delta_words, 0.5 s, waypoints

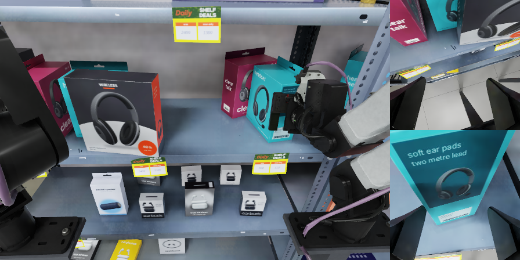R 275 329 569, 8 21 97, 100 -1 -8, 87. L -359 224 414, 23 51 83, 96 0 -27, 86. Camera 424, 1 55 84, 100 -1 0

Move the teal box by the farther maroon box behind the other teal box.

R right 4 up 4 away 10 tipaway 1 ccw 8 open 1 L right 0 open 1
